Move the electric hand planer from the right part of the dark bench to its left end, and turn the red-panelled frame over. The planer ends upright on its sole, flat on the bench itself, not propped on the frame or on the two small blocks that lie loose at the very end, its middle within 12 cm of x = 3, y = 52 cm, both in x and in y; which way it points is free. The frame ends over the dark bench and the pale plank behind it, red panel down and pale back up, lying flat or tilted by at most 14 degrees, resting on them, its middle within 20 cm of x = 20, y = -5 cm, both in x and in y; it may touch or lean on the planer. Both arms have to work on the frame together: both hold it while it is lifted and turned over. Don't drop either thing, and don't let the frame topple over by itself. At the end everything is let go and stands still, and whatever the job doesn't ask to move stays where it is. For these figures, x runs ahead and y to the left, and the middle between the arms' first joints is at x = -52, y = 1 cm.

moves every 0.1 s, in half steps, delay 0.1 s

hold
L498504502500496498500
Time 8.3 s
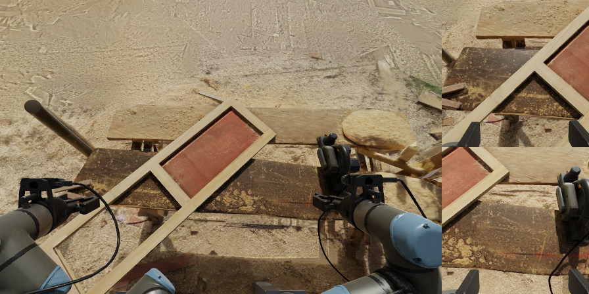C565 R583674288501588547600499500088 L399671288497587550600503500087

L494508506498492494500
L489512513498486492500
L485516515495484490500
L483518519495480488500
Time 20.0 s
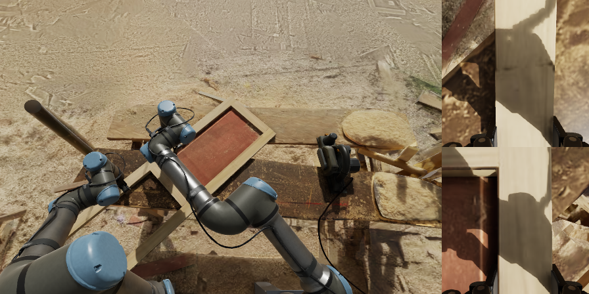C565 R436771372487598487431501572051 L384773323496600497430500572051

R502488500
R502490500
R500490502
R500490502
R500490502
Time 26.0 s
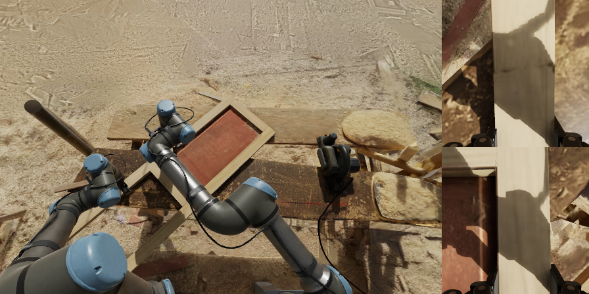C565 R436770372487598487431500572050 L384774321496600497431499572051

L502506502
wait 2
L502502502
R500496500 L502500502
R502494500 L502498502
R502492500 L502496502
R502492500 L502494502
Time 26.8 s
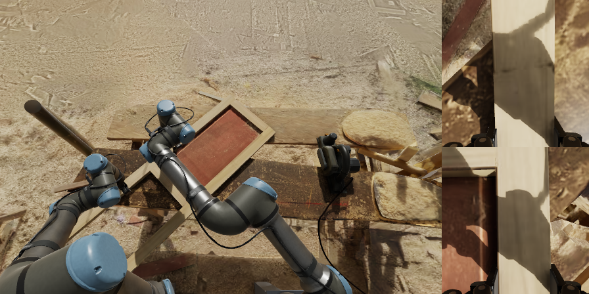C565 R436770372487598487431500572050 L384774321496600497431499572051

R502490500 L502490502
R502488500502500502490 L502488504502500502490
R502488500504500504490 L502488504
R502488500504500504490 L502488504504500504490
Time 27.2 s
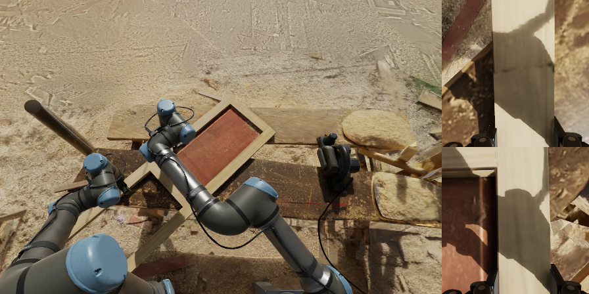C565 R437768372487598488431499572050 L385773321495600497431499572051

R500490500504500504490 L502490502
R502490500 L502488502
R502490500502500504490 L502490502502500502490
R500492500 L500492502
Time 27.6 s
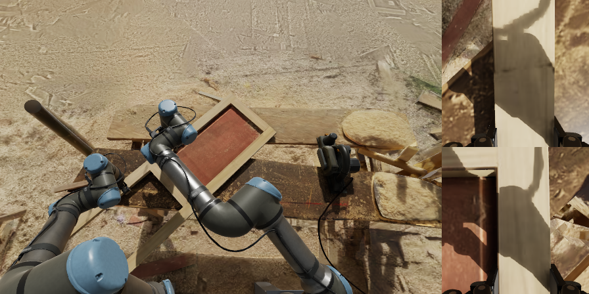C565 R437767372485598490431496572050 L385771322494600499431497572051

R500496500 L500496502
hold
hold
hold
R500500500500500500514
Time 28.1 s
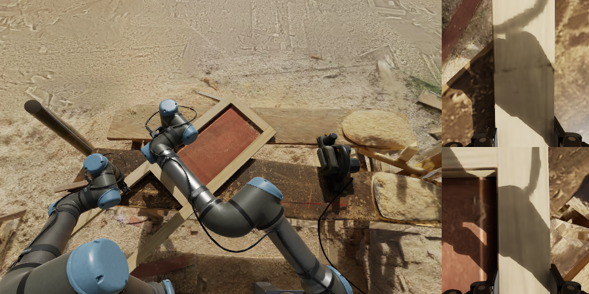C565 R437766372484598491431496572050 L385770322494600499431496572051

R500500500500500500509
R500500500500500500509
R500500500500500500506
hold
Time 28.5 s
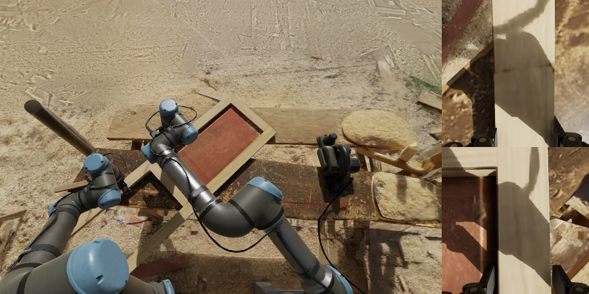C565 R437766373484598491431495572060 L385770322493600499431496572051

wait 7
R500502498
R500504500
R500504500
R498504500
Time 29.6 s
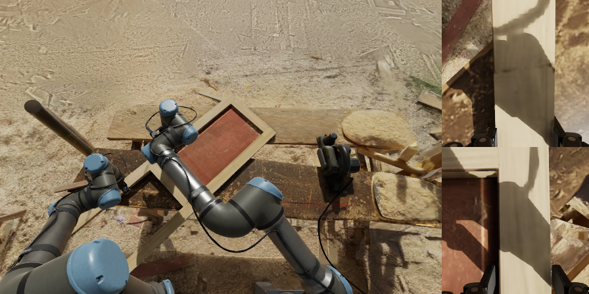C565 R437766372484598491431495572060 L385770322493600499431496572051

R500508500
R500508500
R500508500
R500506500
R500506500
R502506500
R502506500
R502506500
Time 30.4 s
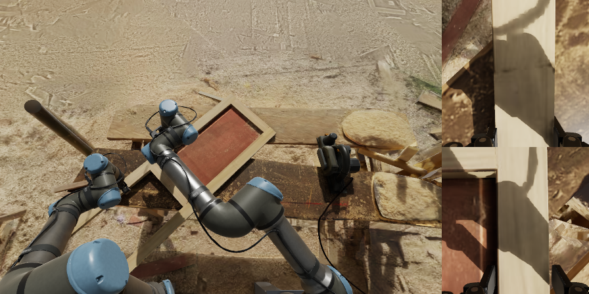C565 R437766372484598491431495572060 L385770322493600499431496572051

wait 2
R500506500
R500508500
R500508500
R500508500
R500508500
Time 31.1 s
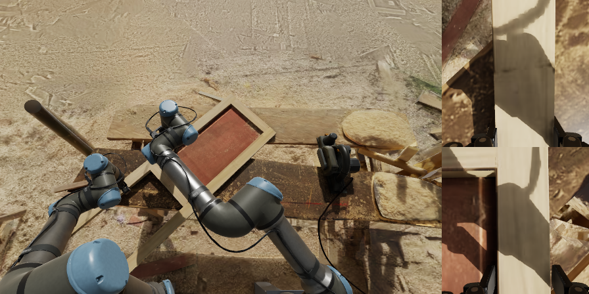C565 R437767372484598491431495572060 L385770322493600499431496572051

R500508500
R500506500
R500506500500500500460
R500506500500500500460
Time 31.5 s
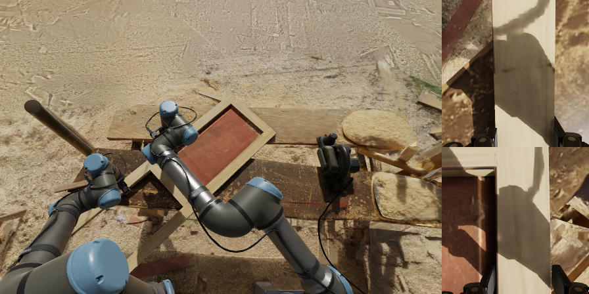C565 R437768372484598491431495572059 L385770322493600499431496572051

R500504500500500500460
R500504500500500500460
R502502500500500500460
R502502500500500500460
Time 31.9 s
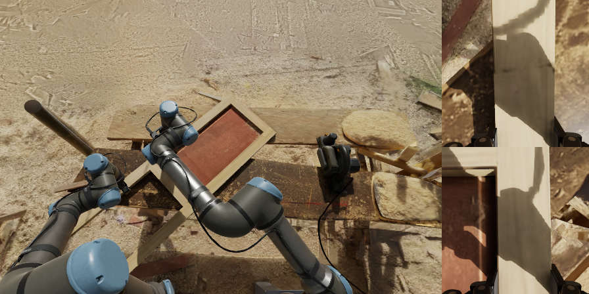C565 R437768372484598491431495572050 L385770322493600499431496572051

hold
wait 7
R502498498 L500496500
R502494498 L500492500502500502490
R502490498 L500488502
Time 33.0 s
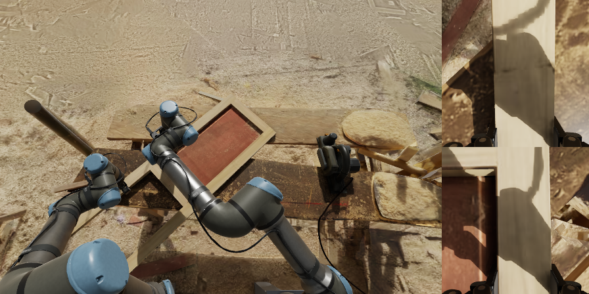C565 R437767372483598491431495572050 L385770322493600499431496572051

R504488498502502500490 L500488502504500504490
R506482498504502504490 L502482502504502504490
R510476497506504506490 L504478504506502506490
R512470495506504508490 L504470504506504508490
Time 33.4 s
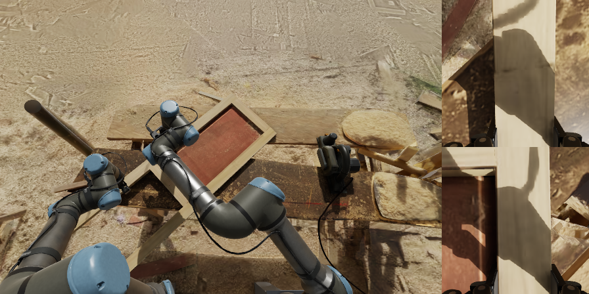C565 R438765372482598493431492572051 L385767322491600502431493572051

R514466495506504508490 L506468504509504510490
R516458495509504510490 L506460504511504511490
R518454495511504509490 L508456506513506511490
R524446493515506511490 L510448507515506513490
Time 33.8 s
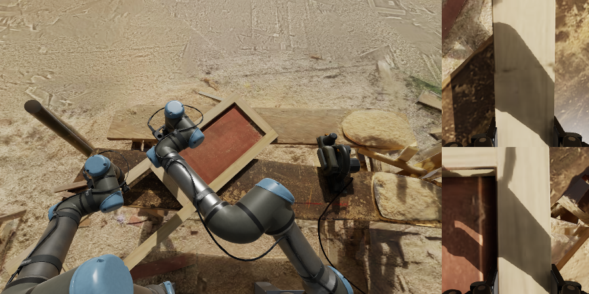C565 R440759372477597499434485573050 L386761323486599508434484573051

R526442493515508513490 L512444507515508513490
R528440491517508515490 L514440507517508515490
R528440491517508515490 L514440507517508515490
R530438490519508513490 L516440507519508515490
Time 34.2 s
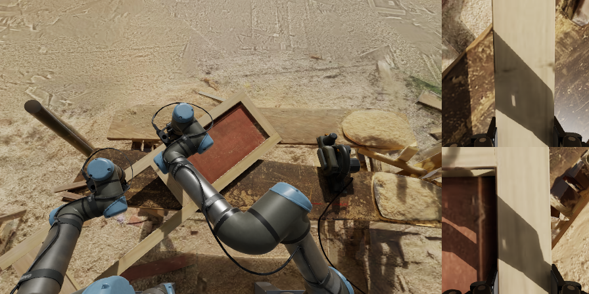C565 R445748371468594510439472574051 L388750325478596519439472574051

R528436491517508513490 L515438509519506515490
R530434490519508515490 L517436509519506515490
R530432490521506517490 L517434509521506515490
R532430490523506517490 L518432507523508517490
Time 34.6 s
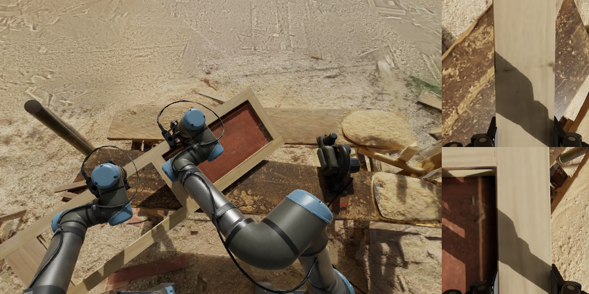C565 R450737369461589523446457573050 L391739327470590531446457572051

R530430490523506517490 L518430507523508517490
R533428488525508517490 L521428509525508519490
R535428488525508519490 L523428509525508519490
R537426486527510519490 L525428509529510518490
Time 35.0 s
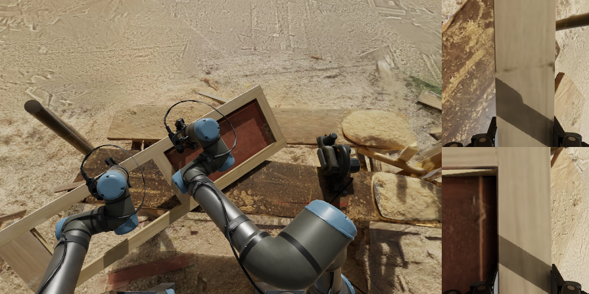C565 R456724368453580538455441567050 L395726328463581546455441567051

R539426486529510518490 L525426509529510518490
R545426484533512520490 L531426512533512520490
R551428483535512520490 L535426514535512522490
R555430481535514520490 L537428518535514520490
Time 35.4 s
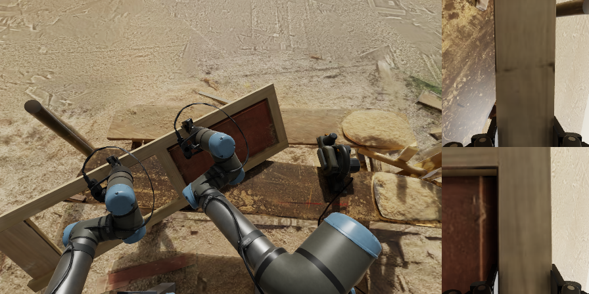C565 R464711365447564556468424556051 L400712331458565563468424556051

R559432483533516518490 L539430524535516518490
R557428485531518514490 L538426532531518514490
R555422487529520512490 L538422536529520512490
R554418491527522511490 L534418544525522511490
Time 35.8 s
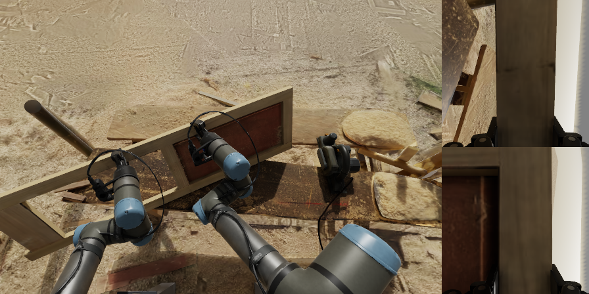C565 R474699363448545573482411541051 L407699335459545580482411541051

R556418493525522511490 L537420552525524511490
R554428497525526509490 L537430564524526507490
R552434499524528507490 L538438570524526507490
R538456500518522505490 L527462557518522503490
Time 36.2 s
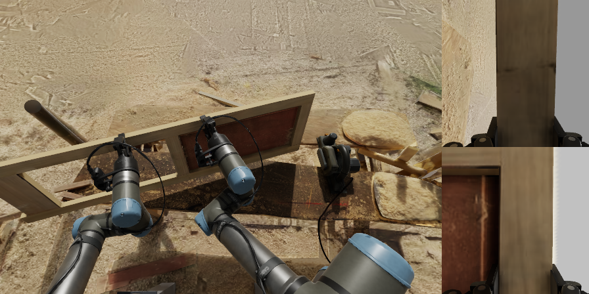C565 R485685362459529586492404529050 L414684345470529591493404528051

R524472499512514503490 L520478541512516503490
R514486497508510502490 L514492529506512502490
R516486499508510502490 L514490531506510502490
R514488499508510502490 L514494529506510502490
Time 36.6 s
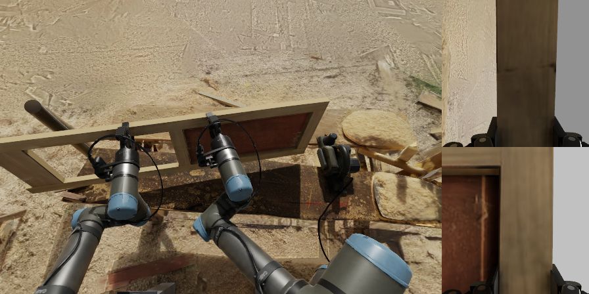C565 R490681362468521592496402521050 L418680353480521596497402521051

R514488501508510502490 L514492529508510502490
R512490499508510502490 L514494529508512502490
R514492501508510502490 L516496529508512500490
R512496501508510502490 L514500529508512500490
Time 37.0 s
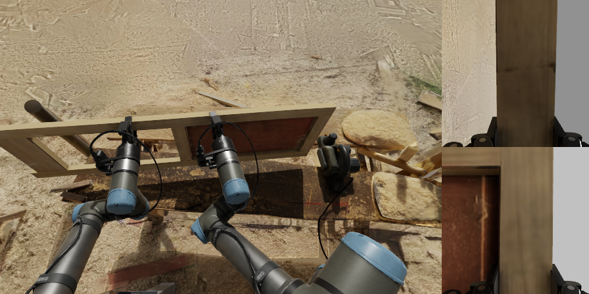C565 R493679362474517595498401517050 L420678358486517598499401517051

R512496501508510502490 L514500531508510500490
R512496499508510500490 L514498531508512502490
R514496499508510500490 L516498531506510502490
R512496499506510500490 L516500529506512500490
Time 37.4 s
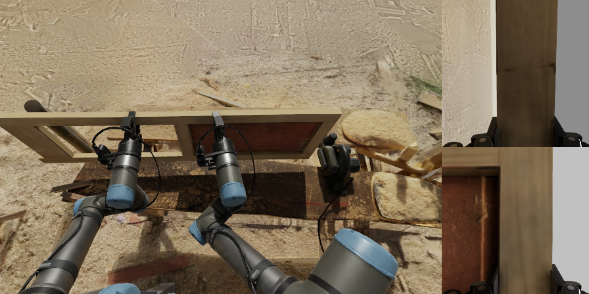C565 R495678363481512597500401512050 L423678364493512599500401512051

R512498501506510500490 L516500529506510500490
R510498501508512500490 L516498529508512500490
R510498501508512500490 L514498529508510500490
R510498501508510500490 L516500529508512500490
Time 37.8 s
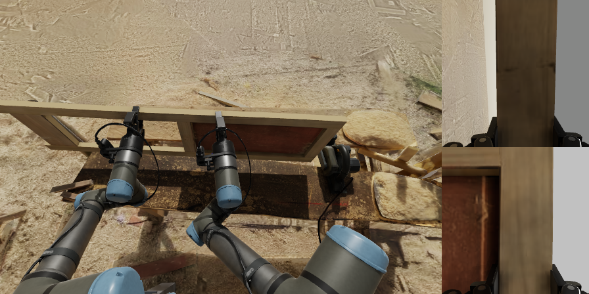C565 R498678363488508599500400508050 L425677369500508600501400508051

R510498501506510500490 L516500529508512500490
R508498502508510500490 L516498529508512500490
R508498502508510500490 L514502529508510500490
R508500502508510500490 L516502529506510498490
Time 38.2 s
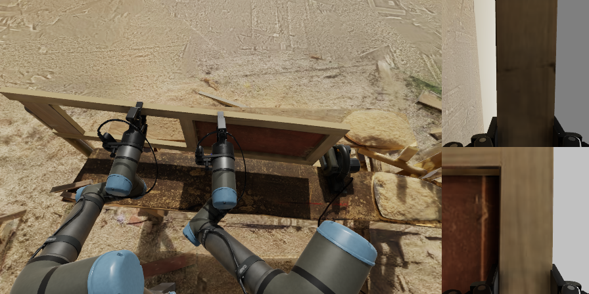C565 R500678363495503600500400503050 L428677375508503600500400503051

R508502502506510500490 L516504529506510500490
R508500502506510500490 L516502529506510498490
R506500502508510500490 L516504529508510500490
R506502502508510500490 L516504529508510498490
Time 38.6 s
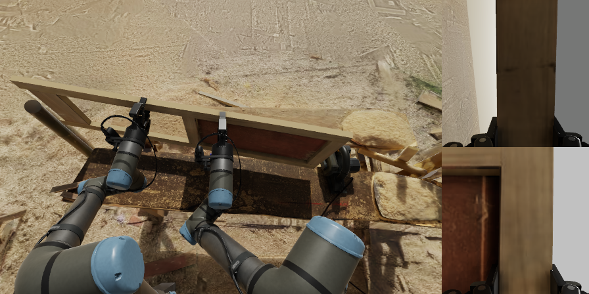C565 R502679364501499600499400499050 L431678380514499599500400499051

R506504502508510500490 L515508527506510500490
R506504504506510498490 L515510527506512498490
R506504504506510498490 L515508527506510498490
R506506504506510498490 L518508529506510498490
